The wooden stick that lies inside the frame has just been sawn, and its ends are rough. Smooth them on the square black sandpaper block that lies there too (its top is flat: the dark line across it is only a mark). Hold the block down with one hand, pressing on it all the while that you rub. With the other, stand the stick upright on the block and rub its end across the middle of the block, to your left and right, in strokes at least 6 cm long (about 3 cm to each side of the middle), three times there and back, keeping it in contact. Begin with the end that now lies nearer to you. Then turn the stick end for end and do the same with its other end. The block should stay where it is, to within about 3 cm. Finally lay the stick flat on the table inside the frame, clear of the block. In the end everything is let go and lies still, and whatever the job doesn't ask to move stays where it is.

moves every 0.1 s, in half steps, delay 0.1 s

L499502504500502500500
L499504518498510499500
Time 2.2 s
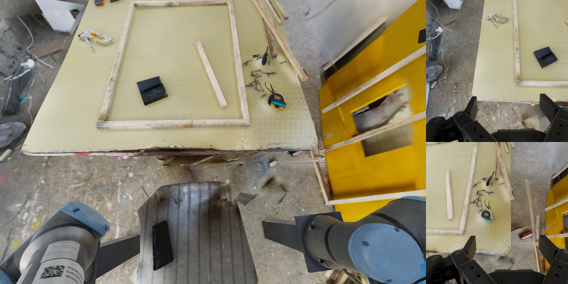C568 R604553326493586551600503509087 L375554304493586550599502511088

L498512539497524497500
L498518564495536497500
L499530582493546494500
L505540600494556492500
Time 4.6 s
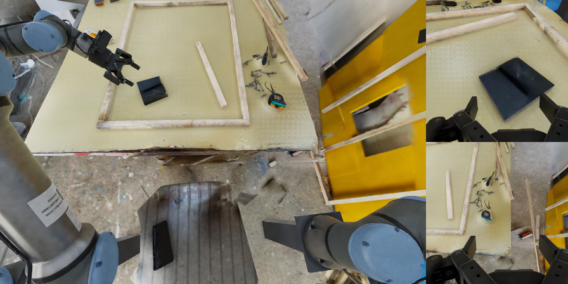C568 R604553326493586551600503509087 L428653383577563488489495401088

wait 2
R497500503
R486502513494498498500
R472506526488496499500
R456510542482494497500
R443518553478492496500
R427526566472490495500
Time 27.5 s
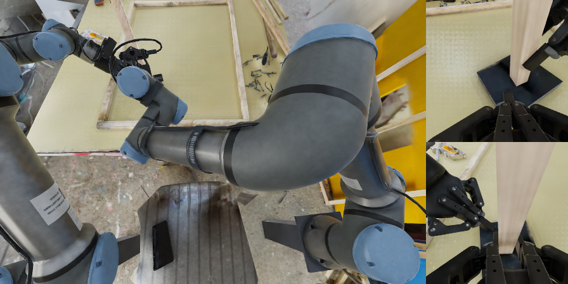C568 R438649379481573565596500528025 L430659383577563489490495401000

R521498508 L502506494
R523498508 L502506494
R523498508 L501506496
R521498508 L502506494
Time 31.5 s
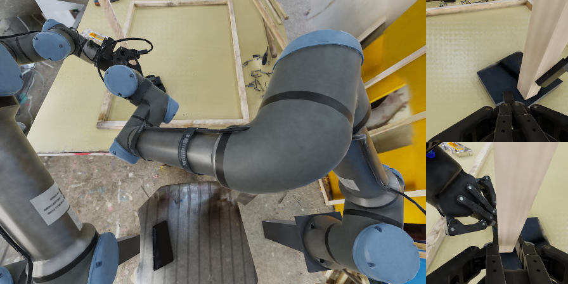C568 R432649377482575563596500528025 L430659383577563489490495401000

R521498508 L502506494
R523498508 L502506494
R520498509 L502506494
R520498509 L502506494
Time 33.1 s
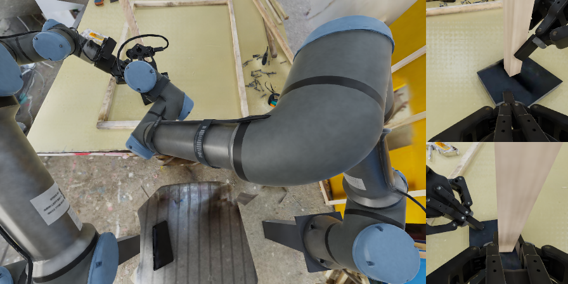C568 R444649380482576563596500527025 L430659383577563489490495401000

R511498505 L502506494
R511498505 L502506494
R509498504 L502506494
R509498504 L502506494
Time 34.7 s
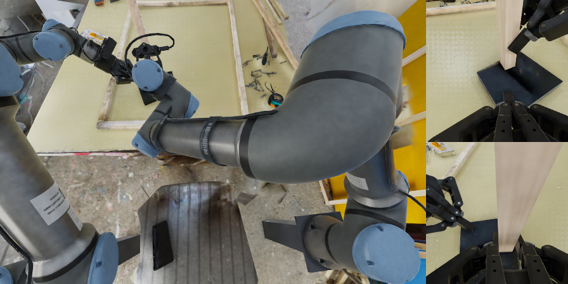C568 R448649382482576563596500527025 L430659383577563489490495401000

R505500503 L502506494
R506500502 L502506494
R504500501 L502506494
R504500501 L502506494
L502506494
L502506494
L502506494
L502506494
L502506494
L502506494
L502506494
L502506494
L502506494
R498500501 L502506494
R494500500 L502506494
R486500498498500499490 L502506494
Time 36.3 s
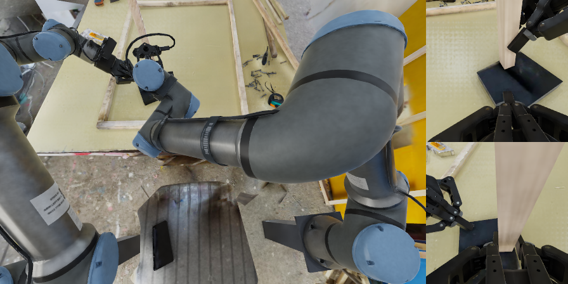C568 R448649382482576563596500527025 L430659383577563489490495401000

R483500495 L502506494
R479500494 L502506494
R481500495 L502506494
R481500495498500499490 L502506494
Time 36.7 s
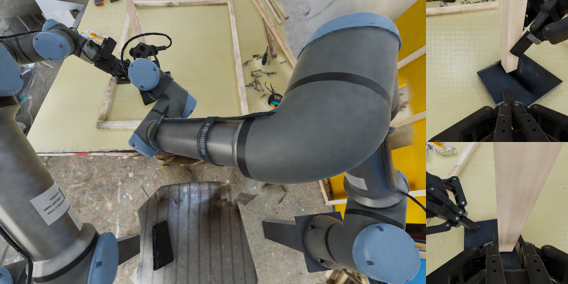C568 R445649381483576562596500527025 L430659383577563489490495401000

R481500495 L502506494
R481500495 L502506494
R481500495 L502506494
R481500495 L502506494
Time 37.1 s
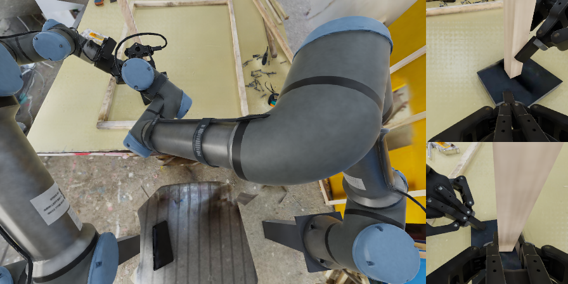C568 R442649380483577562596500527025 L430659383577563489490495401000

R481500495 L502506494
R481500495 L502506494
R481500495 L502506494
R481500495 L502506494
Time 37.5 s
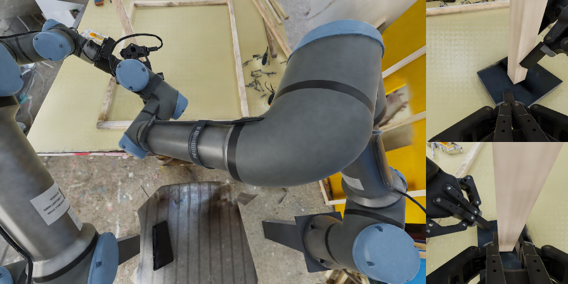C568 R439649379483577562596500527025 L430659383577563489490495401000

R481500495 L502506494
R481500495 L502506494
R481500495498500499490 L502506494
R481500495 L502506494
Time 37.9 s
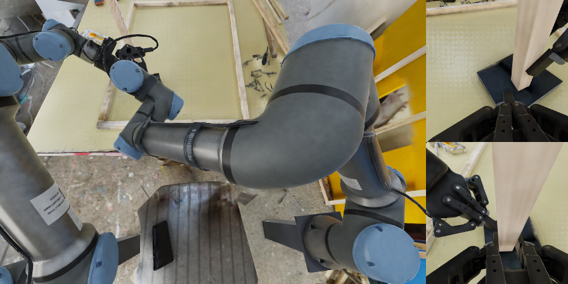C568 R435649378483577561596500527025 L430659383577563489490495401000

R481500495 L502506494
R481500495 L502506494
R481500495 L502506494
R483500495 L502506494
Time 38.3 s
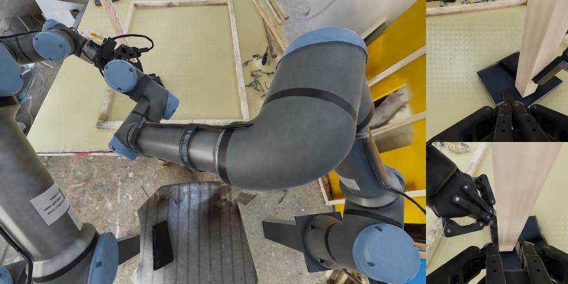C568 R432649377483578561596500527025 L430659383577563489490495401000

R485500496 L502506494
R496498499 L502506494
R504496501 L502506494
R513498506 L502506494
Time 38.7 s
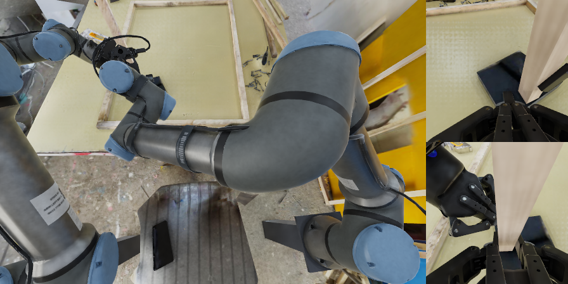C568 R430649377483577561596500527025 L430659383577563489490495401000

R519498507 L502506494
R520498509 L502506494
R521496508 L502506494
R521496508 L502506494
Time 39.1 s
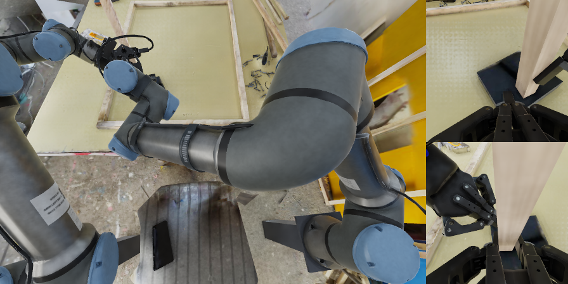C568 R433649377483577561596500527025 L430659383577563489490495401000

R523498508 L502506494
R521498508498500499490 L502506494
R521496508 L502506494
R521496508 L502506494
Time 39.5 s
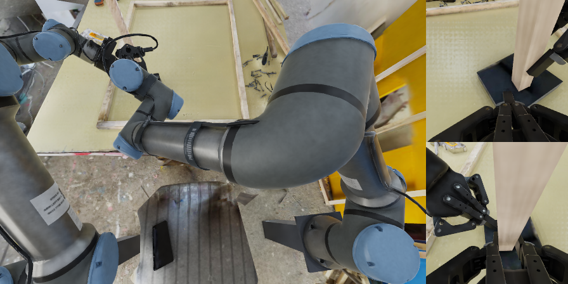C568 R436649378483578560596500527025 L430659383577563489490495401000

R521496508 L502506494
R520498509 L502506494
R520498509 L502506494
R520498509 L502506494
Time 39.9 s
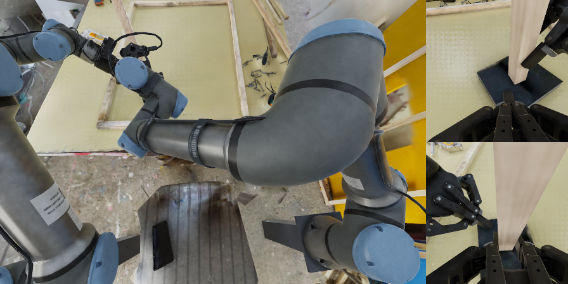C568 R439649379483578560596500527025 L430659383577563489490495401000

R500500500 L502506494
R500500500 L502506494
R490500497 L502506494
L502506494
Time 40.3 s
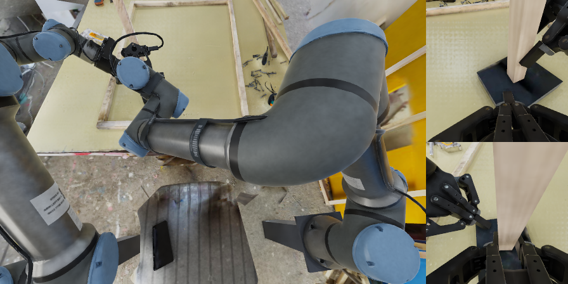C568 R440649379483578560596500527025 L430659383577563489490495401000

L502506494
L502506494
L502506494
L502506494
L502506494
L502506494
R504498501 L502506494
R509498504 L502506494
R515498506 L502506494
R519498507 L502506494
R515498504 L502506494
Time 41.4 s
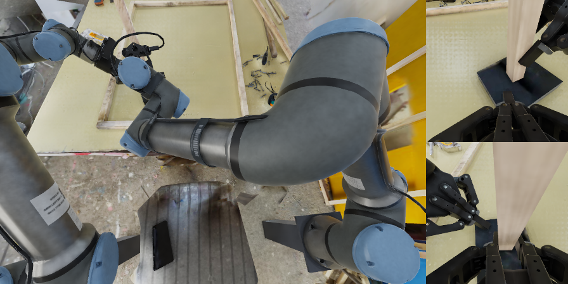C568 R441649380483578560596500527025 L430659383577563489490495401000

R515498504 L502506494
R515498506 L502506494
R517498507 L502506494
R515498506 L502506494
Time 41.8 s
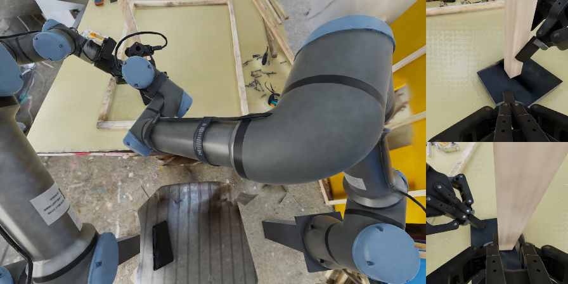C568 R443650380483578560596500527025 L430659383577563489490495401000

R514498504 L502506494
R514498504 L502506494
R512498503 L502506494
R509498504 L501506496
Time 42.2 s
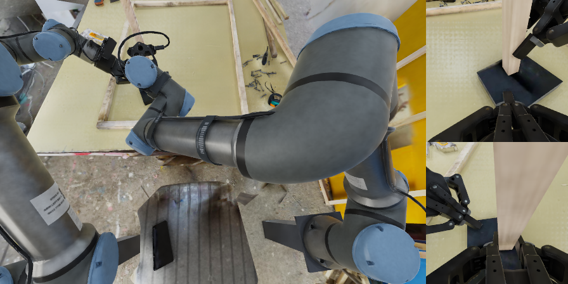C568 R445650381483578560596500527025 L430659383577563489490495401000

R509498504 L501506496
R511498505 L502506494
R512498503 L502508494
R510498503 L502508494
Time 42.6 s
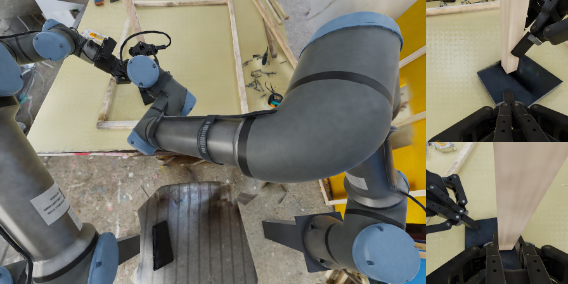C568 R446650381483578560596500527025 L430659383577563489490495401000

R510498503 L502506494
R509498504 L501506496
R509498504 L502506494
R509498504 L502506494
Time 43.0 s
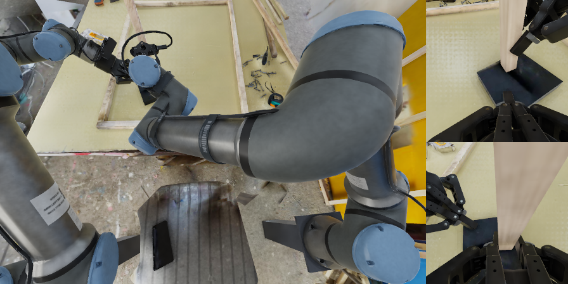C568 R446650381483578560596500527025 L430659383577563489490495401000

R510498503 L502508494
R510500503 L502506494
R510500503 L502506494
R509500504 L502506494
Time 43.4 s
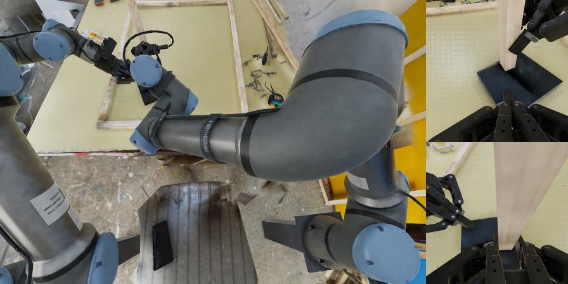C568 R447650381483578560596500527025 L430659383577563489490495401000

R509500504 L502506494
R508500502 L502506494
R506500502 L502506494
R506500502 L502506494
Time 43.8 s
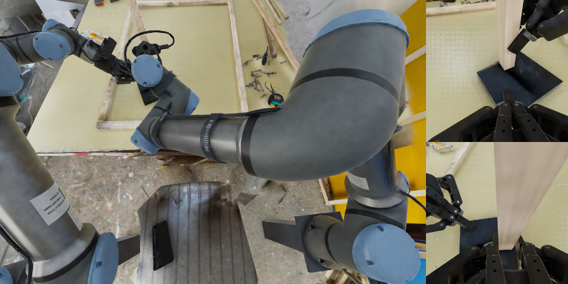C568 R448650382483578560596500527025 L430659383577563489490495401000

R506500502 L502506494
R506500502 L502506494
R504500501 L502506494
R504500501 L502506494
R504500501 L502506494
R504500501 L502506494
R504500501 L502506494
R504500501 L502506494
R504500501 L502506494
R504500501 L502506494
R506494502 L502506494
R508490500 L502506494
R514484495490502499490 L502506494
R519478492482504499490 L502506494
R521478489469508500490 L502506494
R522482487463512500490 L502506494
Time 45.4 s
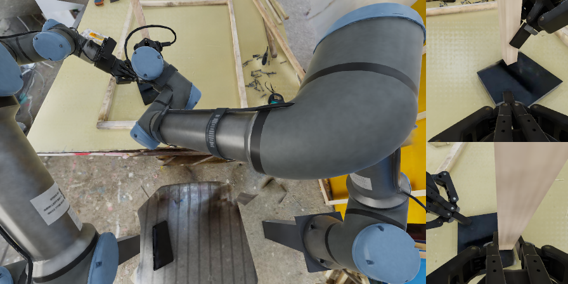C568 R450648380485583554597501526025 L430659383577563489490495401000

R523486485458514501490 L501506496
R523488485459512499490 L501506496
R524492486459512499490 L501506496
R524494486459512499490 L501504496
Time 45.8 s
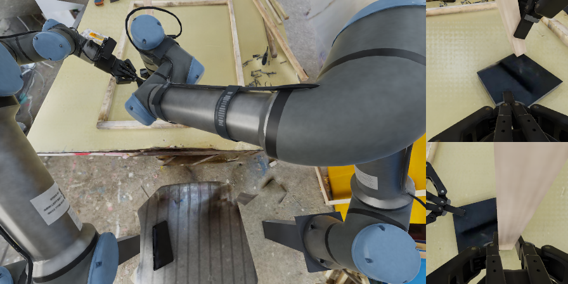C568 R455647377489594531598506517025 L430659383577563489490495401000

R524502486456514501490 L501504496
R523502485457512499490 L501504498
R523502485457512499490 L501504498
R523504485457512499490
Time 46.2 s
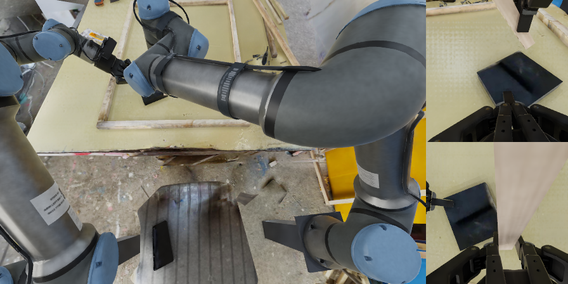C568 R459648374491599505599509508025 L430659383577563489489495401000

R523506485457514499490 L501502498
R523508485457512499490
R523508485459512499490
R523508485459512499490 L501500498
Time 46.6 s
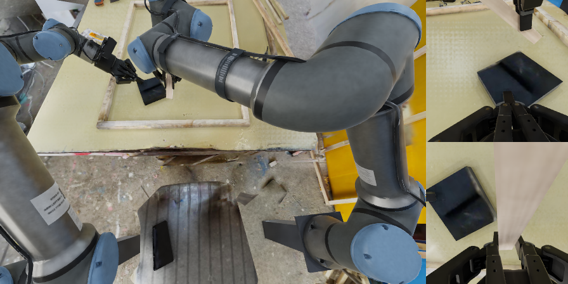C568 R463649370491597478600509497025 L430659383577563488489495401000

R523508485457512499490
R520508487457512499490
R520510487456512501490
R520512487459512499490
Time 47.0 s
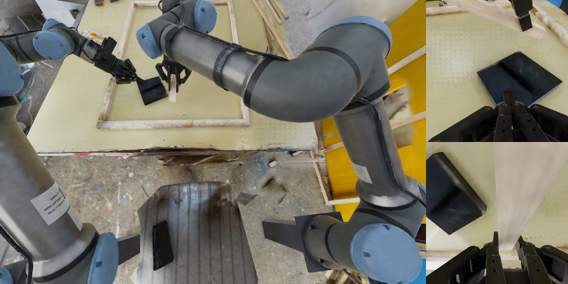C568 R466651367489587453599506488025 L430659383577563488489495401000

R520512489459512499490
R517512490461512500490
R512508495473508501490
R510508494477506500490
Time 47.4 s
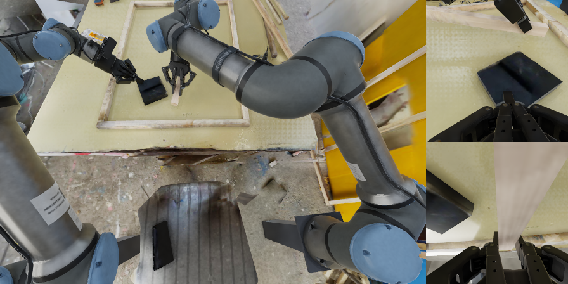C568 R469653365485573433598501479025 L430659383577563488489494401000

R510508494482504499490
R512512495480506499490
R509512496488504499490
R507512498
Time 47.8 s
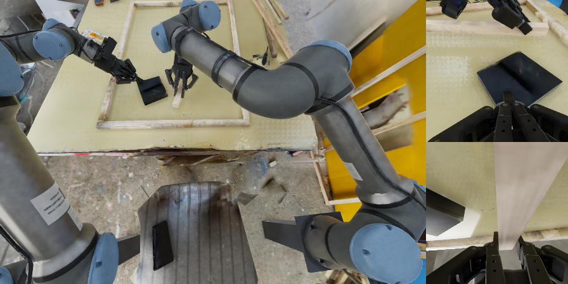C568 R471655363483564425597498476025 L430659383577563488489494401000

R507510498
R507510498
R504502501
R503500503
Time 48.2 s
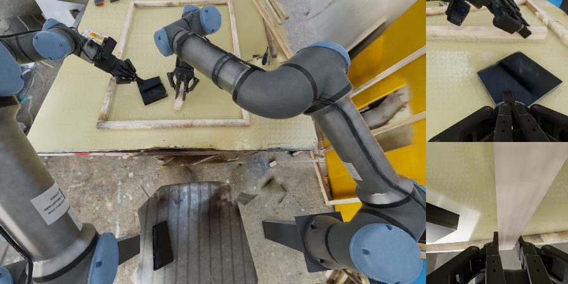C568 R472658362483562424597497476025 L430659383577563488489494401000

R503500503
R504502501
R502500501
R501500502
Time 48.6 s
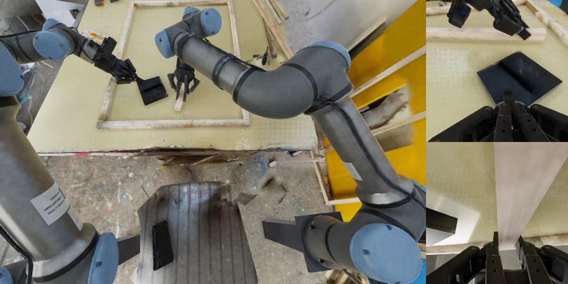C568 R472660362483562424597497476025 L430659383577563488489494401000

hold
R501500502
hold
R501502502
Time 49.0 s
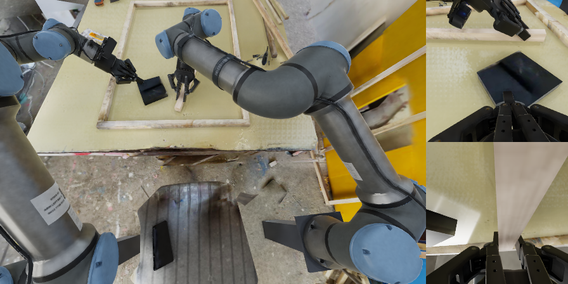C568 R472660362483563424597497476025 L430659383577563488489494401000

hold
R501500502
R501502502
R502504501
R501504502
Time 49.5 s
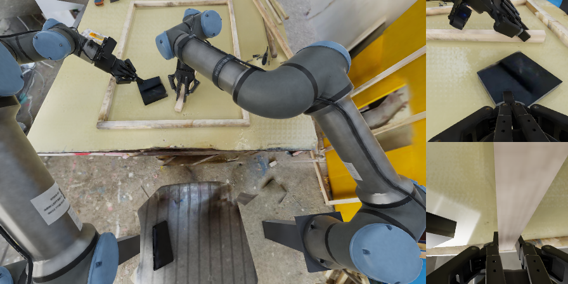C568 R472661362483563424597497476025 L430659383577563488489494401000

R502506501
hold
hold
hold
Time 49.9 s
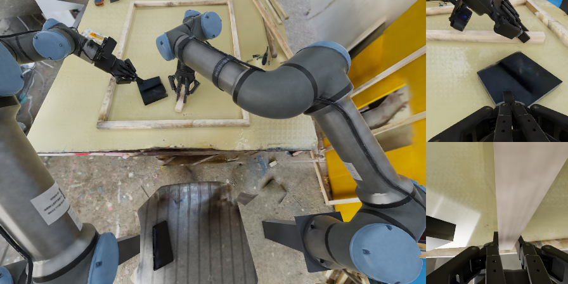C568 R473662362483563424597497476025 L430659383577563488489494401000

hold
hold
R501498502500500500530
R501498502500500500530
R499494502502500501530
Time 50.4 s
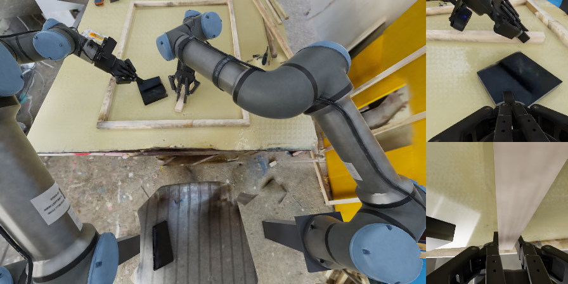C568 R473662362483563424597497476029 L430659383577563488489494401000

R500492500504500501521
R501482502518500496509
R500472506531498492500
R500468508540498490500
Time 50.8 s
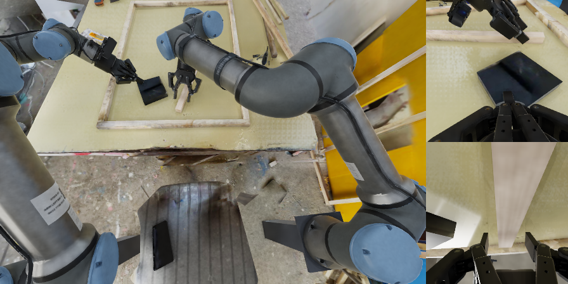C568 R473660363484568428597497476055 L430659383577563488489494401000

R499470510540498490500
R499470510539500492500
R499470512540500490500
R501470513540498490500
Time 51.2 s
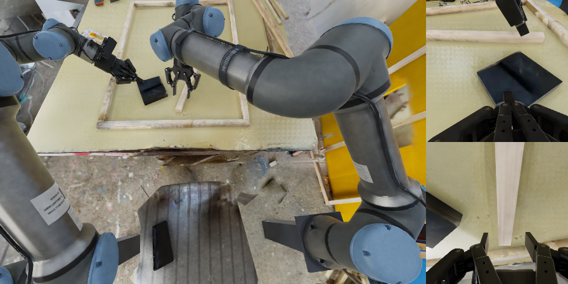C568 R473655364489584447597497476055 L430659383577563488489494401000

R500472515540498490500
R500472515540498490500
R500470515539500492500
R501476513531500492500
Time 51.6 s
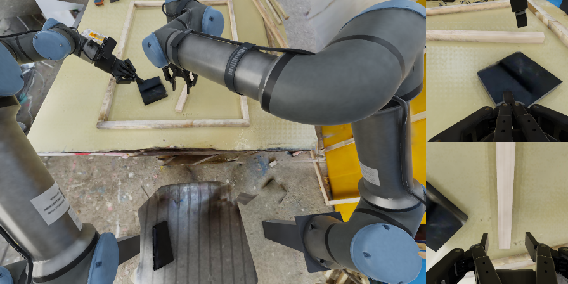C568 R474651367496595470597497476055 L430659383577563488489494401000

R500480508524500494500
R499490504513500497500
R498492499506498500500
R498496499
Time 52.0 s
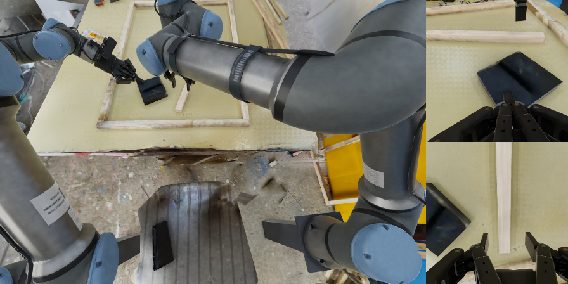C568 R474648369499599484597497475055 L430659383577563488489494401000

R498496499
hold
hold
R499504518504500499500
R505520567519498499500
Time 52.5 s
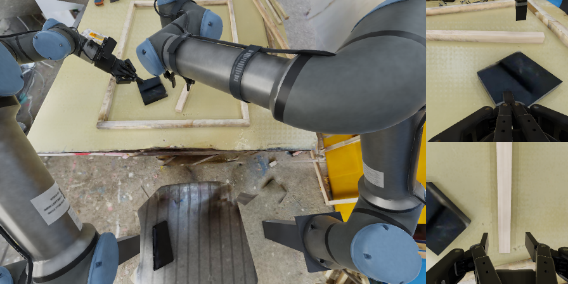C568 R474648369499599484597497476055 L430659383577563488489494401000

R514540636536494495500
R529554694554494491500
R541552728563494488500
R557542738568498485500
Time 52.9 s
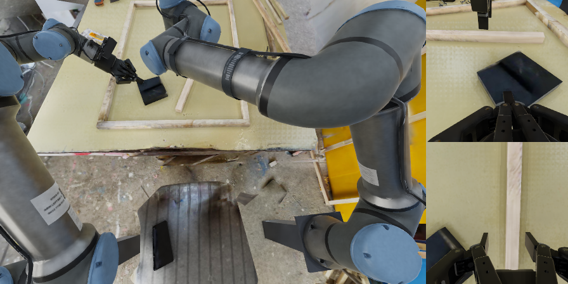C568 R477654395502600509598500479055 L430659383577563488489494401000

R568526727565502482500
R575514694558506482500
R569504646547506486500
R549502589530506489500
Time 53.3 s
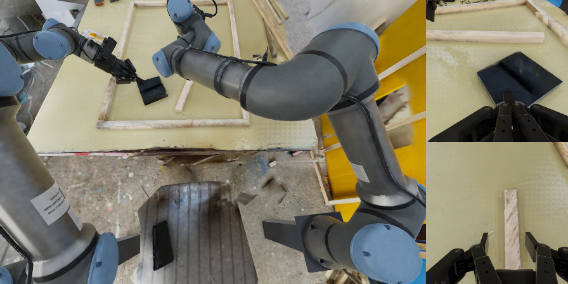C568 R488658434513587547597498478055 L430659383577563488489494401000

R523502539512504495500
R508506510
R504506501
R502506501
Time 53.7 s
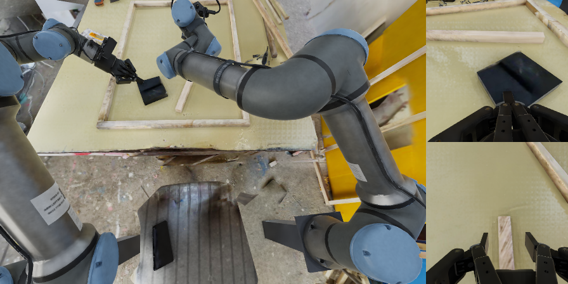C568 R492657442516582555597497475055 L430659383577563488489494401000

R502506501
R502506499
R502506499
R502506501
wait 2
R502502499
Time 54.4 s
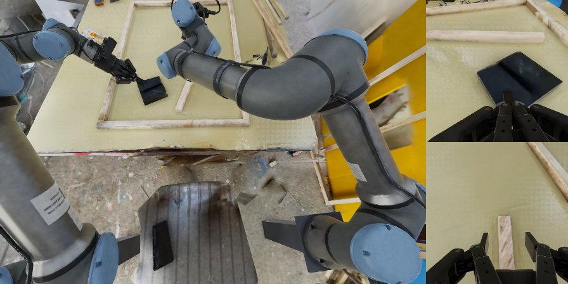C568 R493658442516582555597497475055 L430659383577563488489494401000

R502502499
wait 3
R500504500
R500508500
R500514500
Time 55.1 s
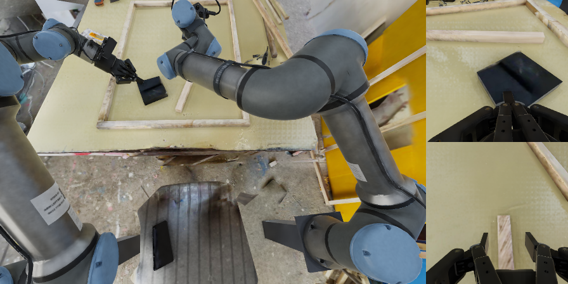C568 R493658442516582555597497475055 L430659383577563488489494401000

R500520500500498500500
R501522498
R501516498
R502516499
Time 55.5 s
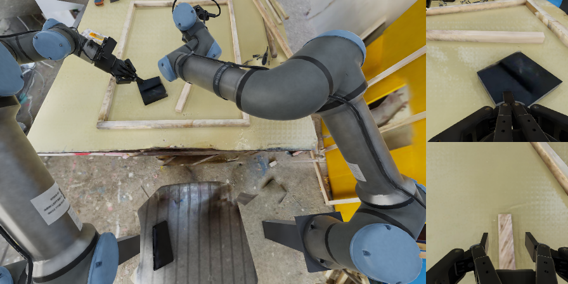C568 R493660442516582555597498476055 L430659383577563488489494401000

R500514500
R500516500
R501514498
R500512500
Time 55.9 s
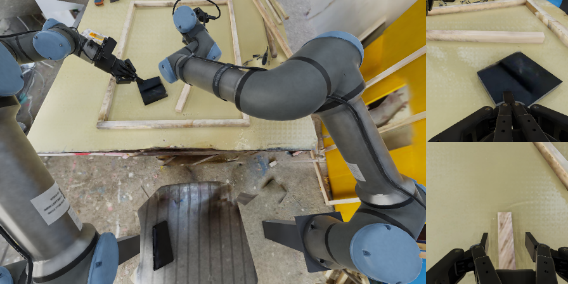C568 R493662441516582555597497476055 L430659383577563488489494401000

R501512498
R500512500
R500510500
R498512499
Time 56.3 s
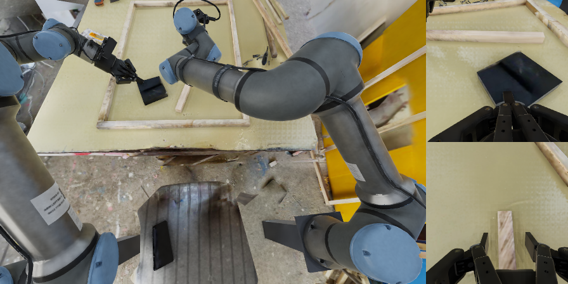C568 R493664441516582555597497476055 L430659383577563488489494401000

R498510499
R498510499
R501508498
R501508498
